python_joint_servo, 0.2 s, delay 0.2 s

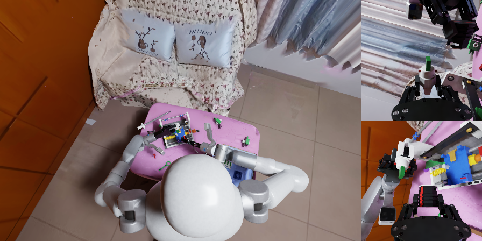R joints 31 55 -71 -125 119 -1 -29, 343 -1 190, 47 69 -55, 0 -62 -78, 35. L joints -21 39 49 -70 56 -53 35, 428 60 209, 30 -94 18, -16 -24 -96, 28. Camera 46 33 1262, 37 -1 -93, -7 -100 -2
right.servo_j([0.549, 0.967, -1.245, -2.188, 2.075, -0.021, -0.498])
right.gripper.move(0.035)
left.servo_j([-0.373, 0.678, 0.847, -1.222, 0.970, -0.930, 0.608])
left.gripper.move(0.028)

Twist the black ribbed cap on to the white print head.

right.servo_j([0.478, 0.986, -1.166, -2.177, 2.219, 0.011, -0.312])
right.gripper.move(0.000)
left.servo_j([-0.363, 0.678, 0.841, -1.221, 1.011, -0.899, 0.665])
left.gripper.move(0.000)
